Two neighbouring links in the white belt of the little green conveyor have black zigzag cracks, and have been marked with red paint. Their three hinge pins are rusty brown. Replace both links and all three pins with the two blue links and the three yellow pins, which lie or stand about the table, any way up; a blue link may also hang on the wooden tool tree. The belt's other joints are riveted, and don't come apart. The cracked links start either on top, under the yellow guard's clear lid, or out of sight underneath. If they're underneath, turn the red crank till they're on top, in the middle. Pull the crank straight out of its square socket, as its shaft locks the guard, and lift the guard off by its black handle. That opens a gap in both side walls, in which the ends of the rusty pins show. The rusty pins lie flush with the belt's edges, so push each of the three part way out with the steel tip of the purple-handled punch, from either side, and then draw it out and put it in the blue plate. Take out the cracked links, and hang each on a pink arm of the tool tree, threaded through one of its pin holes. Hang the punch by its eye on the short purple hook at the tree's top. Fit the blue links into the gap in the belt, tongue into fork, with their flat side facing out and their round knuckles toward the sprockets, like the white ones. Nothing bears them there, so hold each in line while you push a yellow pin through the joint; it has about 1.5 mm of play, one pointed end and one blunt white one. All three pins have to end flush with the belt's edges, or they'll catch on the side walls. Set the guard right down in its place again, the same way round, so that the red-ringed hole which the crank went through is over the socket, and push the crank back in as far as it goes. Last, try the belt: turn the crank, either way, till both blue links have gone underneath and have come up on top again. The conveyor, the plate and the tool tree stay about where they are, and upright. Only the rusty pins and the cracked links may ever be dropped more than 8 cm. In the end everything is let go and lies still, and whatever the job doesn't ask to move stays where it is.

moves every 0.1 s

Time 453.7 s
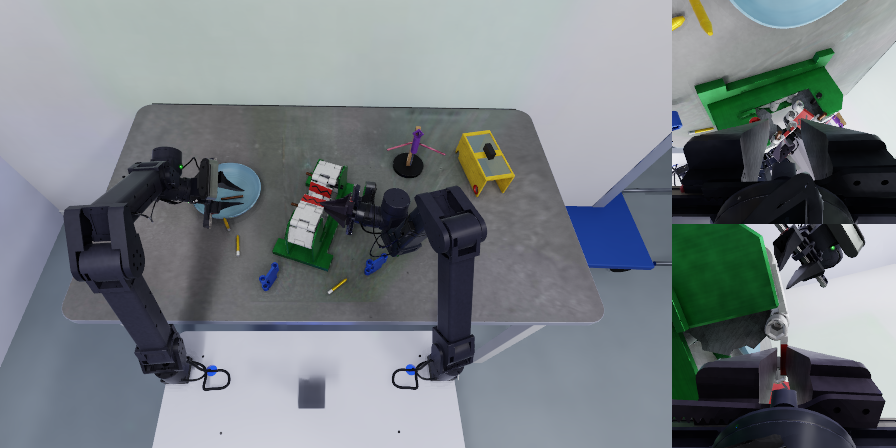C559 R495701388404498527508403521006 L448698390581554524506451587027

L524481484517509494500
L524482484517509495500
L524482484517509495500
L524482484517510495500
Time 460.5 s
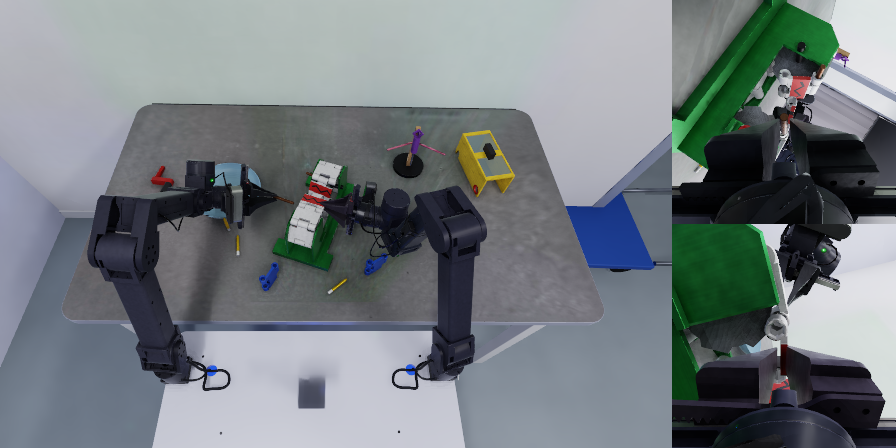C559 R495701388404498528508403521006 L467700393593531521516416551006

L473494516482489505494
L472499515480489506494
L473504514479489507494
L473508514479489507494
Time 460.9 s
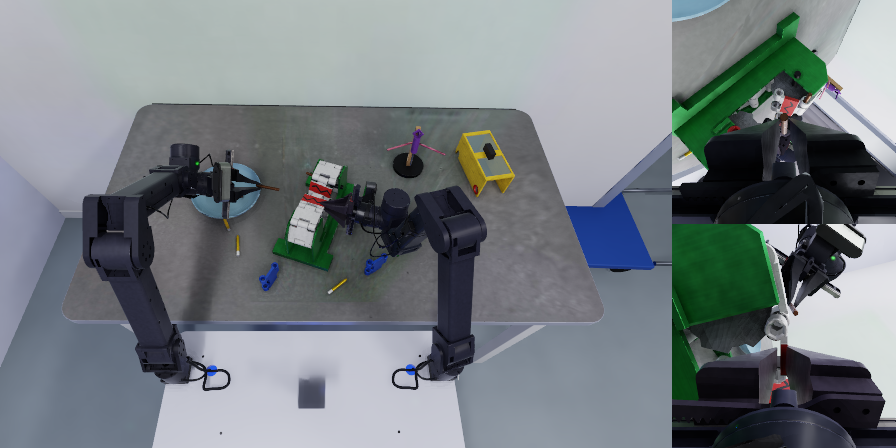C559 R495701388404498528508403521006 L457697399588541525513431571006

L472511514479489506494
L472513514479488506494
L472514513479488506494
L472514513480489506494
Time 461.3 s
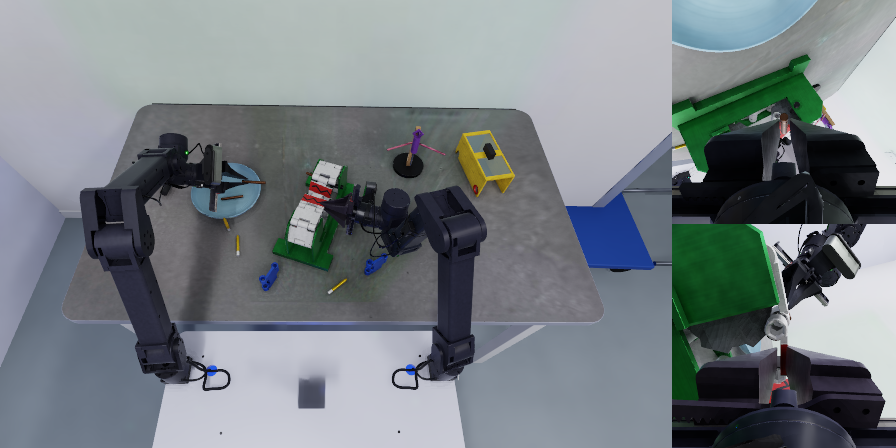C559 R495701388404498528508403521006 L447700405581552525505450587006

L472514513480489506494
L473515513480489506494
L474516512480490506494
L474518511480490506494
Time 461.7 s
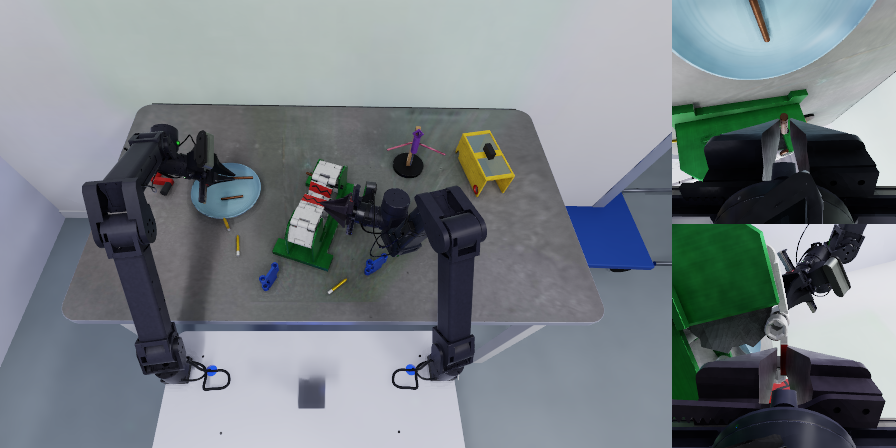C559 R495701388404498528508403521006 L437704411575563522496472596006

L475522509481490506494
L476524508482491505494
R503499506 L479526508484492505494
R505498511 L481528506486493504494
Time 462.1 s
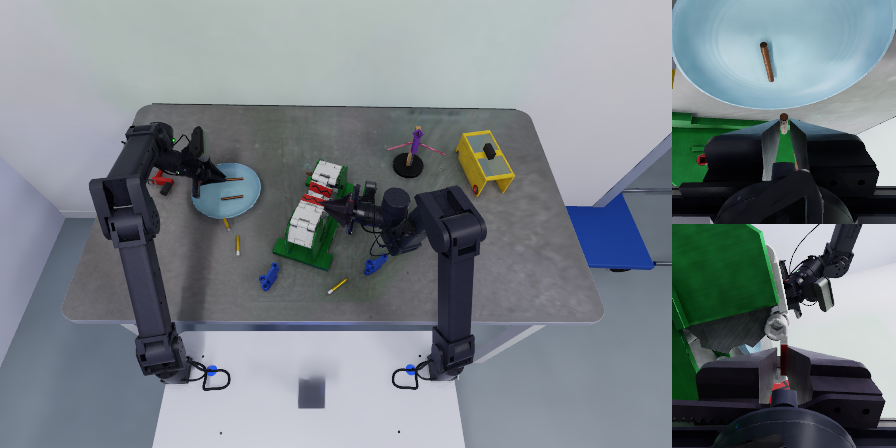C559 R495701388403498526508403521006 L429712415569570516486491599006

R507488515 L485530504489494503494
R508480517499503500495 L488531503492496503494
R508483514500504500495 L493522502495498502494
R506485510500504500495 L496515501498499502494
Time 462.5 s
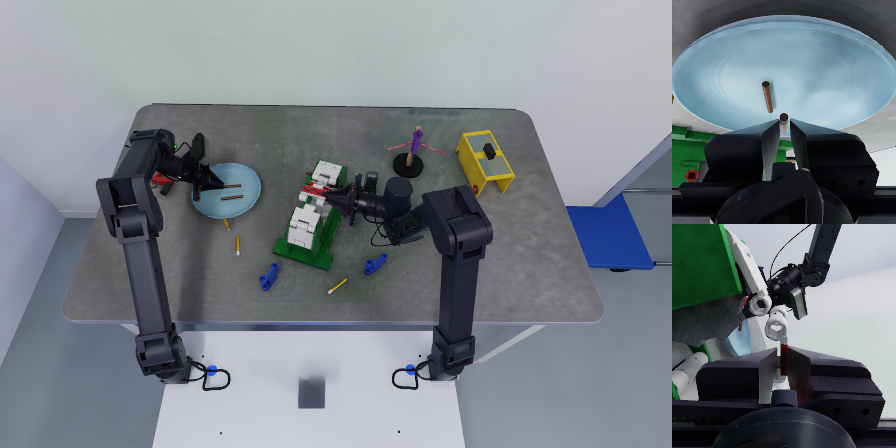C559 R496695392403497526509403521006 L426721416567573513482500598006

R505486506499503500495 L497512501
R505486504 L497513501
R505489503 L497512500
R505492503 L498512499
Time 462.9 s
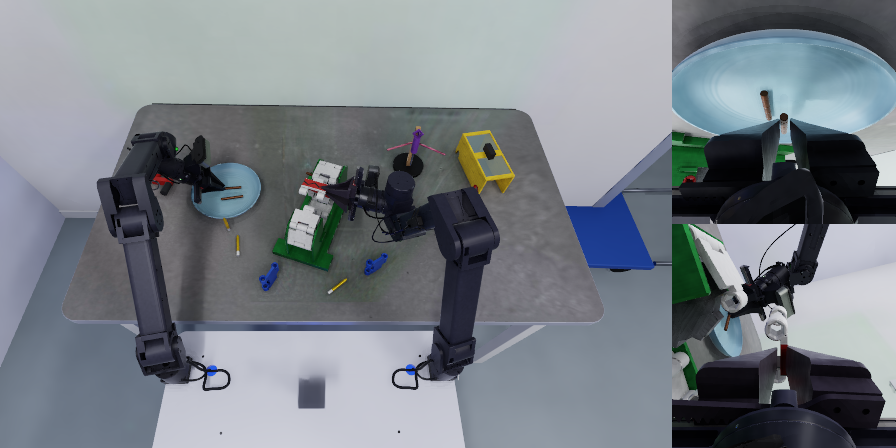C559 R496689392404497527509403520006 L426723417567573513481499598006

R504493504 L498511500
R504493504 L498510500
R504493504 L498510500
R505492504 L498510500
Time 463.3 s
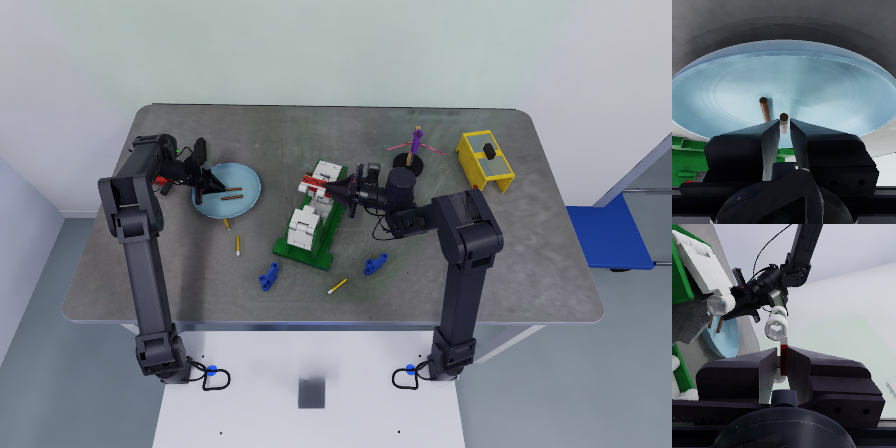C559 R496686392404497526509403521006 L426725417567573514481499598006

R505495504 L498509500
R505498504 L498507499
R505501503 L498506499
R505500503 L498505499
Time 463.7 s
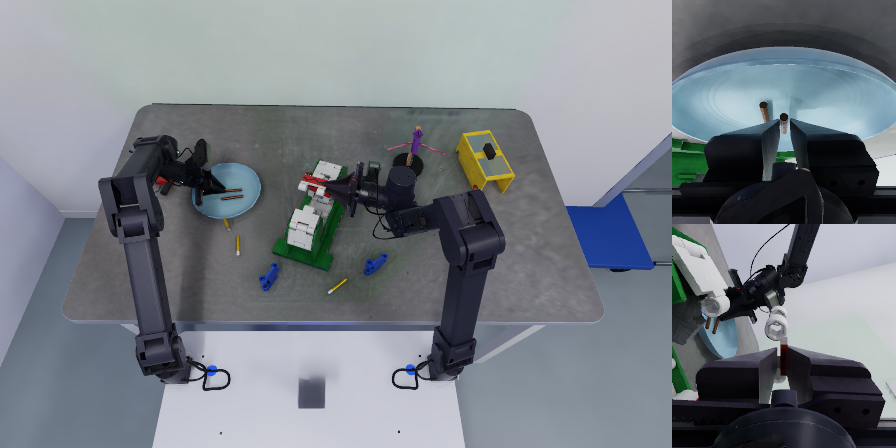C559 R496685392404497526509403521006 L426726417567573513481499598006

R504500504 L498505500
R504500504 L498505500
R504501503 L498504500
R503500502 L498501500
R502500501
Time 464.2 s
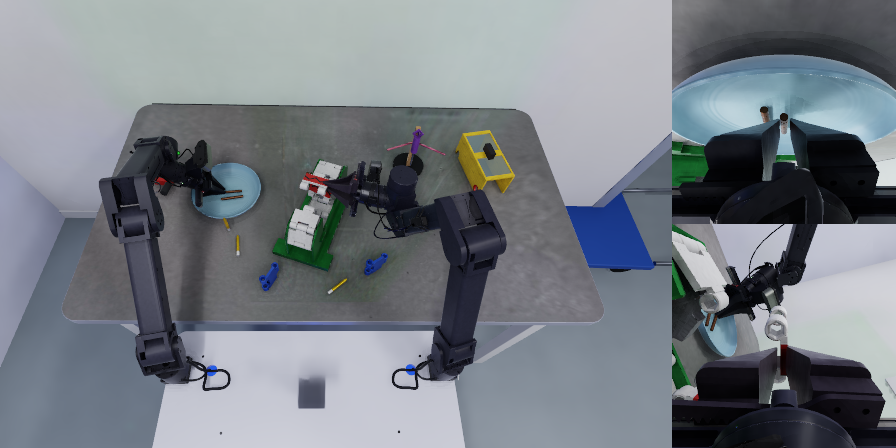C559 R497685393404497528509403521006 L425727416566574513481500598006

hold
hold
hold
hold
R512502501505501496495 L500500500499500500522
